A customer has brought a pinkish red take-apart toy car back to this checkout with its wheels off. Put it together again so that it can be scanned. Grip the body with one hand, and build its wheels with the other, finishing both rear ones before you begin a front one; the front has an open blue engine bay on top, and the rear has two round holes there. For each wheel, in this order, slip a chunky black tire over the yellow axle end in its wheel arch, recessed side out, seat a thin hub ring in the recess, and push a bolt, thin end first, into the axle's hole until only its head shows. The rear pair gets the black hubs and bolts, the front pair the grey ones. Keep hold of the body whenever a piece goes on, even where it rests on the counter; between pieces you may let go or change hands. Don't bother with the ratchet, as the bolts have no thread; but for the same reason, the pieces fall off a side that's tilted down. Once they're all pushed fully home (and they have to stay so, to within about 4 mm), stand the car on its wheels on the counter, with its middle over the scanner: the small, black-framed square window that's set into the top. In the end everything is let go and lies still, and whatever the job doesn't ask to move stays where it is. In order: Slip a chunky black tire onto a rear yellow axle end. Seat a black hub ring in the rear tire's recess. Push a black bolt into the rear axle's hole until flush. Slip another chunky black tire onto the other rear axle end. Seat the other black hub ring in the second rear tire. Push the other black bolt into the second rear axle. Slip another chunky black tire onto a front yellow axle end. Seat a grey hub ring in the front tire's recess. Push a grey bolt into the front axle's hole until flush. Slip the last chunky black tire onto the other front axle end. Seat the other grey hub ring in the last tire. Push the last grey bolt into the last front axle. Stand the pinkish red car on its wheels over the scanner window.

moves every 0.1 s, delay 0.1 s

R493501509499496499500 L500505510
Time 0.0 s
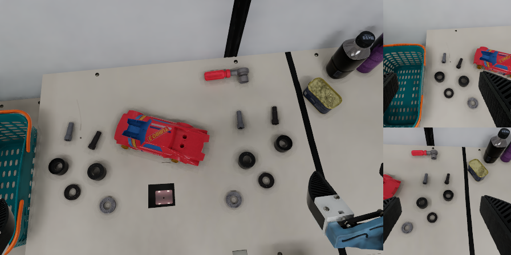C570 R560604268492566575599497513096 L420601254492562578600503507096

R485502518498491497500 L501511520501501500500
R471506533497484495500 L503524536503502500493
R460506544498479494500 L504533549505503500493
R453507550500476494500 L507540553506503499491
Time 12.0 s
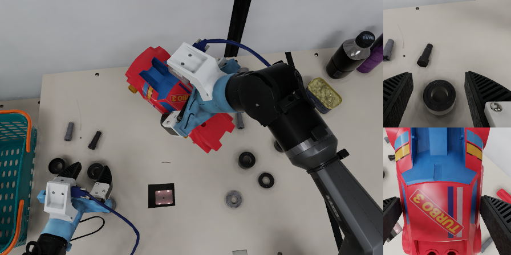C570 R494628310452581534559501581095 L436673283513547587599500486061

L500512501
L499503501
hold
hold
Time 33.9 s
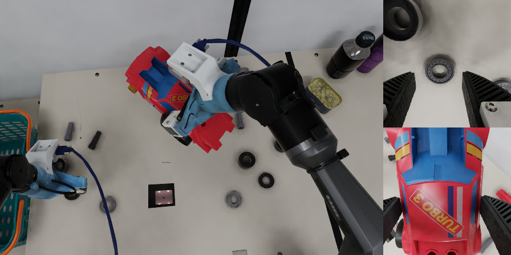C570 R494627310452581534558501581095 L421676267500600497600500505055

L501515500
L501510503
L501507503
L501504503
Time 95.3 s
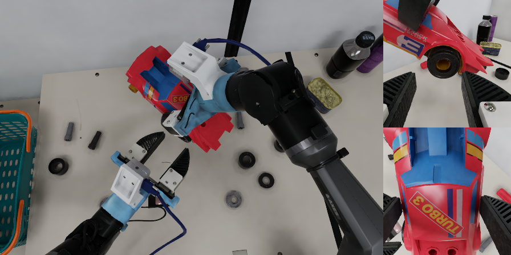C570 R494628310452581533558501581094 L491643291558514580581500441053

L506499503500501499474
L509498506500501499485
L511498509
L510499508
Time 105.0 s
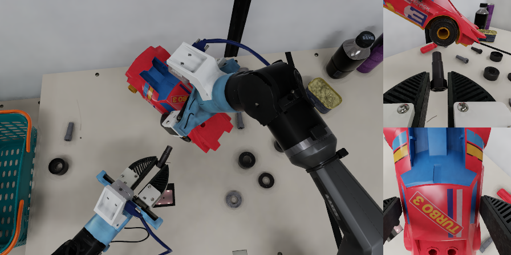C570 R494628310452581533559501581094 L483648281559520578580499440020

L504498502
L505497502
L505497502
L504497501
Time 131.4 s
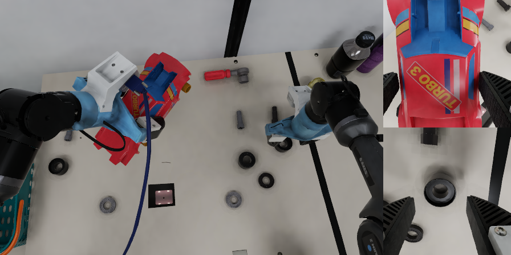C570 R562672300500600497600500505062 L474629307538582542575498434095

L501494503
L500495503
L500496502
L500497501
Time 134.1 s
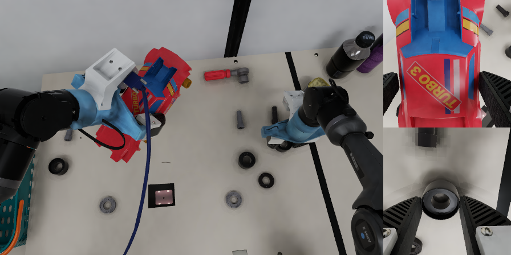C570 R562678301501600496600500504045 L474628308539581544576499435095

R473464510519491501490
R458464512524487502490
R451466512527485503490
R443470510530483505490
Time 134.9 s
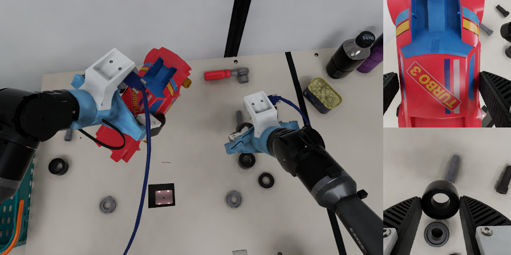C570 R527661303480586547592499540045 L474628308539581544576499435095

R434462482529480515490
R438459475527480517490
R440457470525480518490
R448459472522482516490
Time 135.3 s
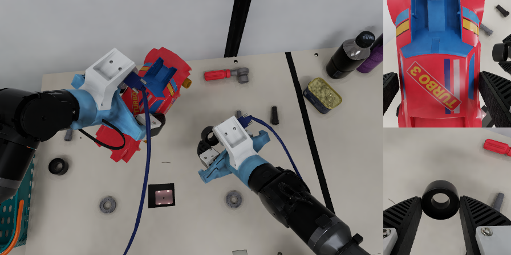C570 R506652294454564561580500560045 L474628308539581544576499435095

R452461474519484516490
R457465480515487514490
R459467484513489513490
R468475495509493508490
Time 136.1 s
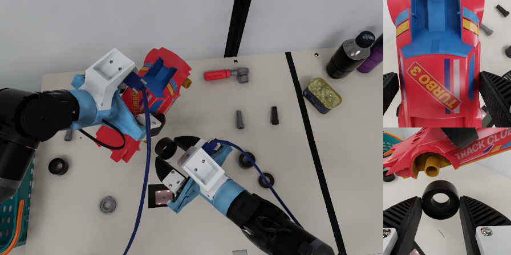C570 R486641286432542560566500575045 L474628308539581544576499435095

R497490505
R498490505
R498490505
R498491503
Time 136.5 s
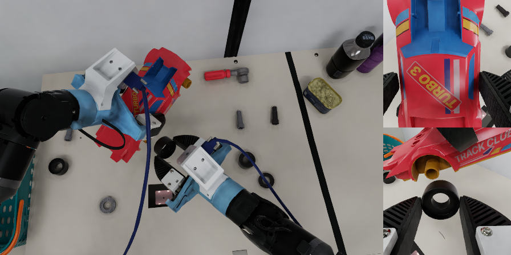C570 R485640286431541560566501575045 L474628308539581544576499435095

R499494502
R500497501
hold
hold
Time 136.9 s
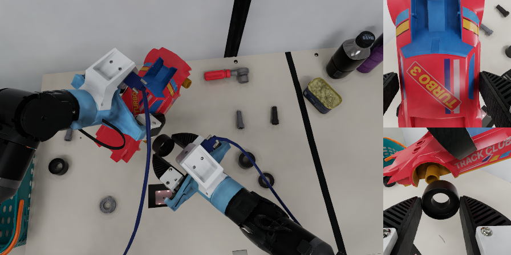C570 R485639287431540560566501575045 L474628308539581544576499435095

hold
R499498500500499499490
R497497499
R496497499499499498490
R497500498498499497490
R497502497497499497490
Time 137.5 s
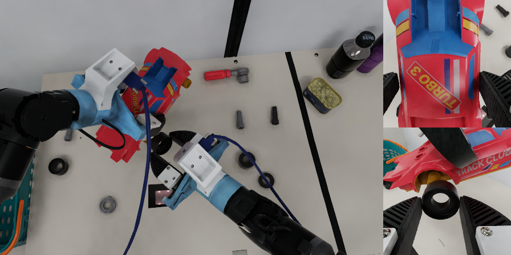C570 R484637288430539560565499576045 L474628308539581544576499435095

R496503496497499497490
R496503495497499497490
R495503495497499497490
R496504497497499497490
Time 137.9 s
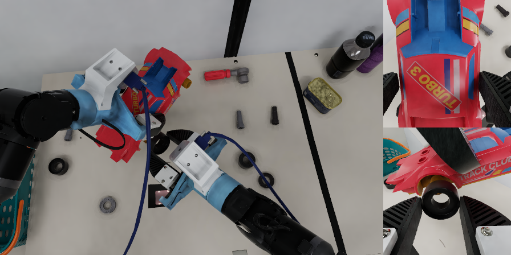C570 R482635287430541559564498577045 L474628308539581544576499435095

R496505499497499497490
R497507499497500498490
R497508499497500498490
R497507499498500498490
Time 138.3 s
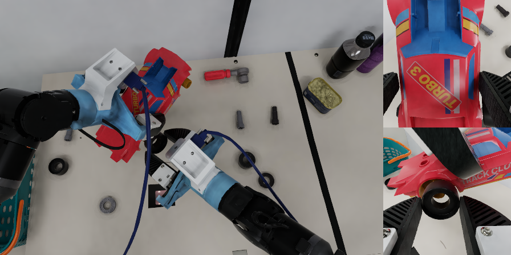C570 R481635288431542559564498577045 L474628308539581544576499435095

R497505500
R497504499
R497502499
R497501499498500500490
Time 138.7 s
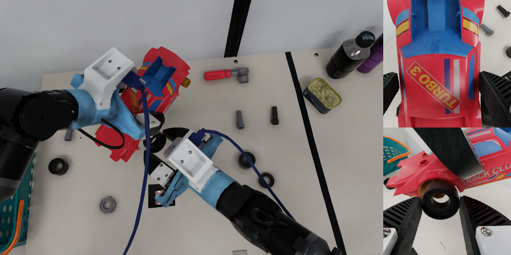C570 R481635288431542559564498577045 L473628308539581544576499435095

R497500499499500501490
R496500500
R496499500500499502490
R496500500501499503490
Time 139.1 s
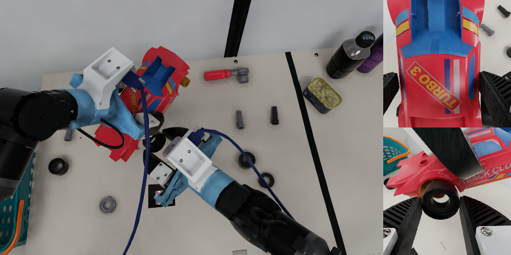C570 R480635288431543559564498577045 L473628308538581544576499435095

R496501501502500504490 L502500499
R497503501502500503490 L503500499
R498506500 L503500498
R499507500 L503500498
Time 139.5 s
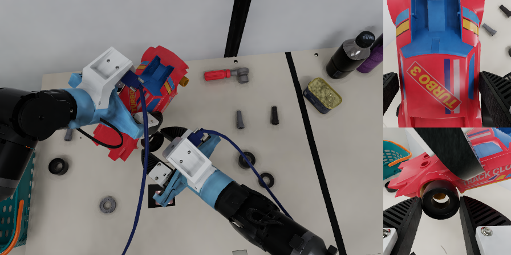C570 R479635288429539559564498577045 L472628309538581545576500435095

R499508499501500502490 L504500498
R498509500502500504490 L503500498
R497509501503501505490 L503500498
R497508502504501506490 L503500498
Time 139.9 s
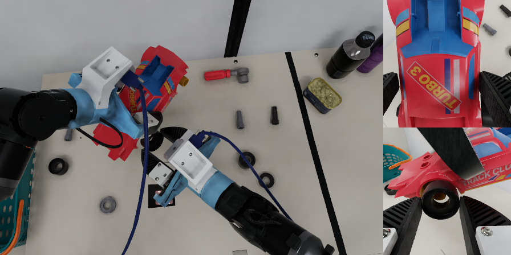C570 R479635289428534560564498577045 L472628309537581545576501435095

R496508502505500506490 L504500498
R497507501503500504490 L504500498
R498506501 L504500497
R499505500 L505499497
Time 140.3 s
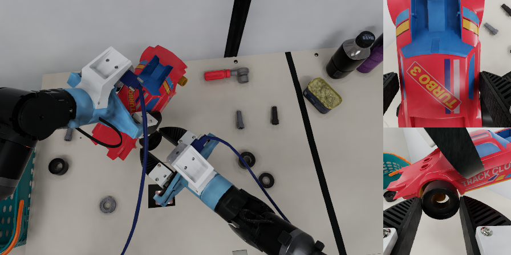C570 R478636289426527562564498577045 L472628309537581545576501435095

R499505500 L505500497
R499505499 L504500497
R499505499 L504500498
R499505500 L504500498
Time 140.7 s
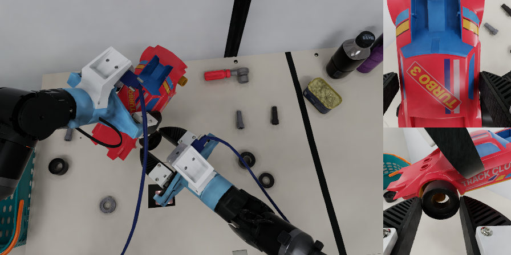C570 R478636289426527562564498577045 L472628309537581545576501435095

R499505500 L504500498
R499504500 L503499498
R500504500 L503499498
R500504500 L503499498
R500504500 L503499498
R499504499 L503499498
R499503499 L503499498
R500503500 L503499498
R500503500 L503499498
R500503500 L503499498
R500503500 L503499498
R500503500 L503499498
R503503497 L503499498
R506503495 L503499498
R511503493498501498490 L503499498
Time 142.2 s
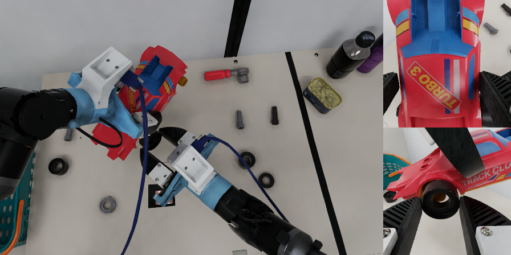C570 R478637289426527562564499577045 L472628309537581545576501435095

R514503492496501496490 L501499499
R517504492493501492490
R519505491491501489490 L496498503
R518506493490501489490 L494499505
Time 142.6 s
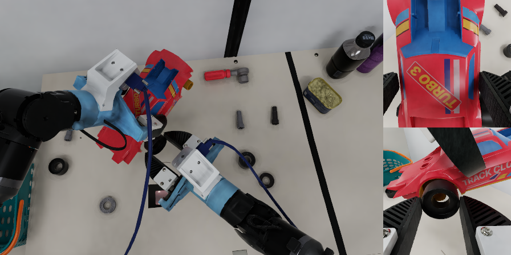C570 R482637286428534561564499577045 L476628306541581542575496434095

R516504495491501490490 L489499507503499502490
R507503498494501493490 L486499509503498503490
R498503500496500495490 L487500508503499503490
R497501500498500497490 L488500507503499503490
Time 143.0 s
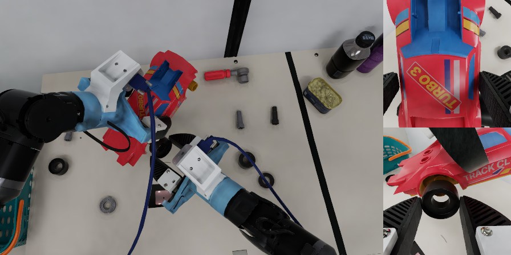C570 R484637286431543558564499577045 L476628306541581542575495435095

L491500506503500503490
L495500504
R501501498 L498500503
R501501498
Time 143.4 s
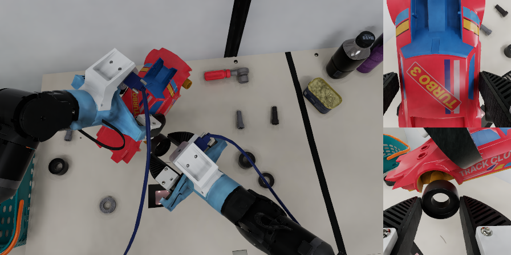C570 R483637286431543559565499576045 L474628308539581543575499434095

R501500498
R501500498
R501499498
R501498499
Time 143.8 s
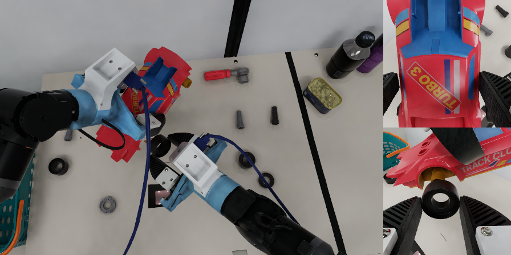C570 R483638286432545558564499576045 L474628308539581544575499434095

R501497500
R500497500
R500497500
R500498500
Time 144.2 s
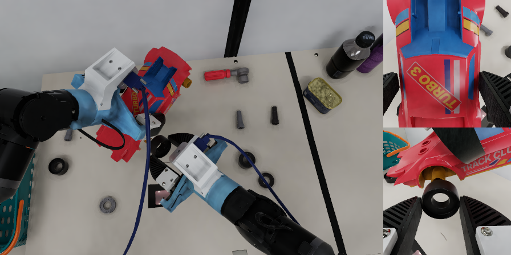C570 R483638286432545558564499576045 L474628308539581544575499434095

hold
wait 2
R499499500
R498499500
R497499500500499500490
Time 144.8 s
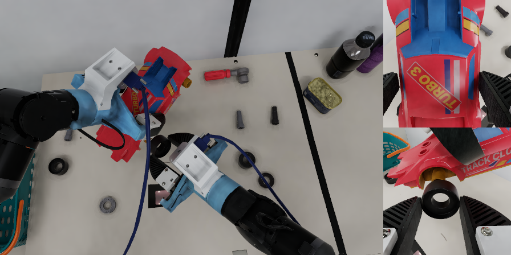C570 R483637286432544558564499576045 L474628308539581544575499434095

R497500500
R496501500
R496502500
R496504501
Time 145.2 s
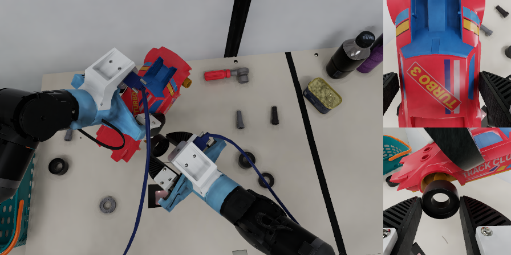C570 R482635286431543558564500577045 L474628308539581544575499434095

R496506502
R496507502
R496507502
R496505502
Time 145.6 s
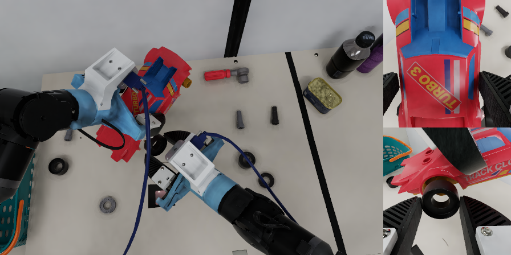C570 R481635286431543558564499577045 L474628308539581544575499434095

R497505503
R497504502
R498503502
R498503502499499499490
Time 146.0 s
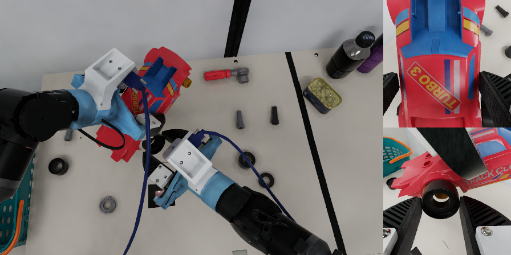C570 R480635287431543558564499577045 L474628308539581544576499434095

R497502502500499500490
R497503503500500501490
R497503503501500501490
R497503504502500502490
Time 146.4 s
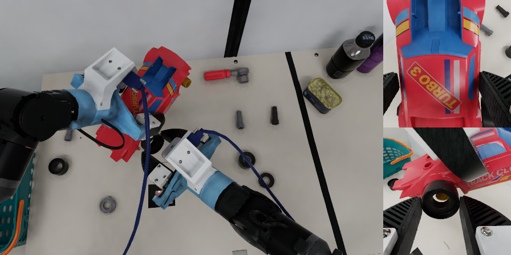C570 R480634287430542558564500577045 L474628308539581544576499435095

R497504504503500502490
R498508503
R500512502
R501514501 L502501499
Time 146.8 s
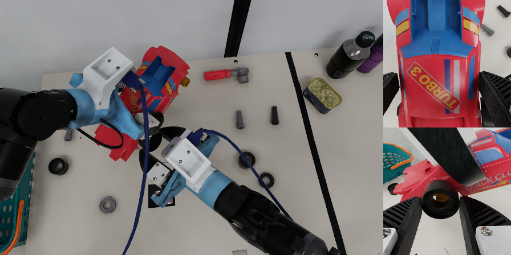C570 R479633288429538559564500577045 L473628308539581544576500435095

R501516500500500500490 L502501498
R499515501502500502490 L502500499
R498515502504501504490 L502500499
R497514502504501505490 L502500498
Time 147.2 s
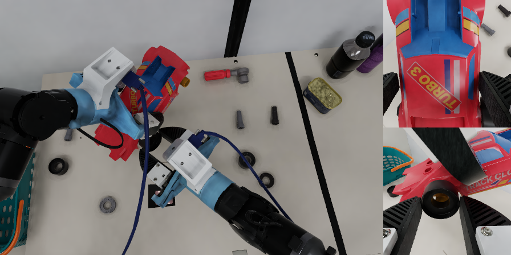C570 R478634288428534560564499577045 L473628309538581544576500435095

R497513503505501505490 L502500498
R498512502503501503490 L503499498
R499511501 L503499497
R500511501 L504499497
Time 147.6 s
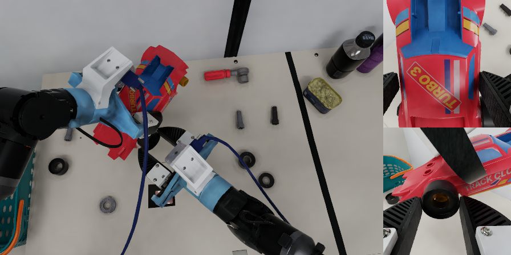C570 R478635289426526562565499576045 L472628309538581545576501435095

R500511501 L504500497
R500511500 L503500497
R500511500 L503500497
R500510500 L503499497
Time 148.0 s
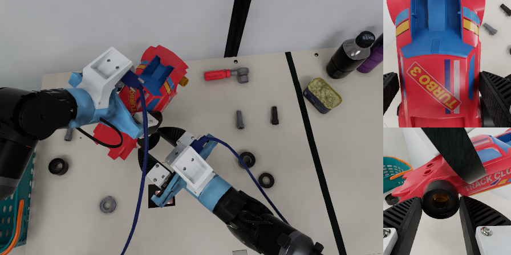C570 R477635289426526563565499576045 L472628309538581545576501435095

R501509500 L503499497
R501508500 L503498497
R501507500 L503498498
R501506500 L503498498
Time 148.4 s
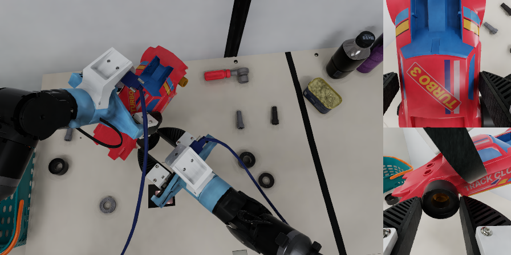C570 R477636289426526563565499576045 L472629309537581545576501435095

R501505500 L503498498
R500504499 L503498498
R500503499 L503498498
L502498498
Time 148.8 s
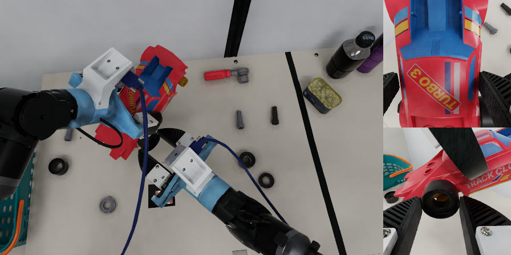C570 R477637289427527562565499576045 L472629309537581545576501435094

L502498499
L502498499
L502498499
L502499499
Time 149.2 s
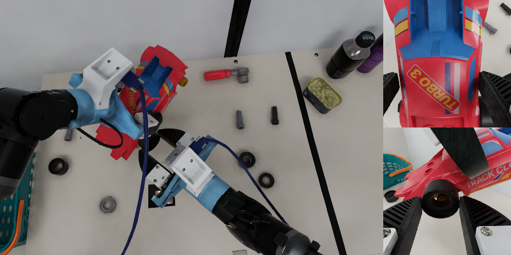C570 R477637289427527562565499576045 L472629309537581544576500435094

L501499499
L501499500
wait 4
R503499498
R507499495
R511499494498500498490
R514498493497500497490
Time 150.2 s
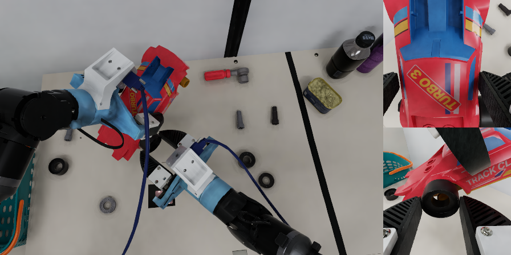C570 R479639288427530562565499576045 L474628308539581543575499434094

R516495493495500495490 L496500503
R517495493494500492490 L493500505
R516495494494500492490 L490501506502498502490
R513494495495500493490 L487500509503498503490
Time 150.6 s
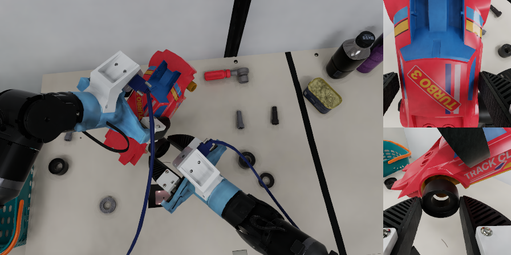C570 R484639286430540559565500576045 L477628305542581541574495433094

R503493498497499496490 L486500510503498503490
R493488501 L487502510503498503490
R490480504503499503490 L490504508502499503490
R493481504504499503490 L494504505
